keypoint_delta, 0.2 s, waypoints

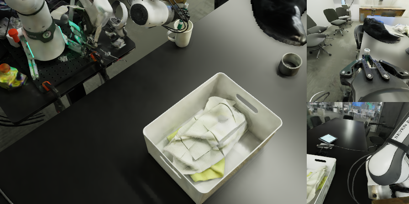R 125 922 1050, 50 55 67, 79 2 -61, 18. Camera 1101, 0 84 55, 100 0 0

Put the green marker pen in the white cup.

R512547501513496493486495515
